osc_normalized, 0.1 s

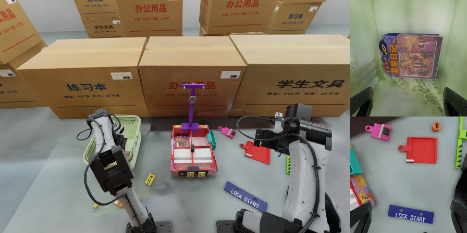R 251 -309 293, 42 -17 -89, -38 -93 0, 96. L 338 392 144, 0 8 -100, -6 -99 -8, 82. Camera -71 69 822, 68 1 -73, -1 -100 -2

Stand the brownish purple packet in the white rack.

[0.000, 0.000, 0.000, 0.000, 0.000, 0.000, -0.96, -0.005, -0.002, -0.018, -0.006, 0.002, 0.006, -0.69]
